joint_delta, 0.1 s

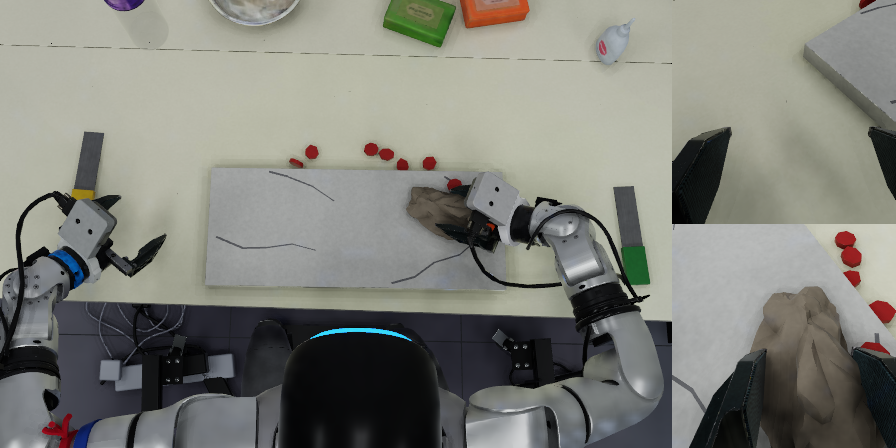R joints -23 -58 26 4 34 12 51, 276 -137 39, 31 75 -59, 91 -41 -3, 50. L joints 18 82 2 12 -58 -5 -48, 254 290 69, 64 -53 -56, -64 -77 0, 80. Camera 76 23 921, 20 0 -98, 0 -100 0

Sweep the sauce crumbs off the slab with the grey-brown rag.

R436520508622475476547460 L500500500500500500500501
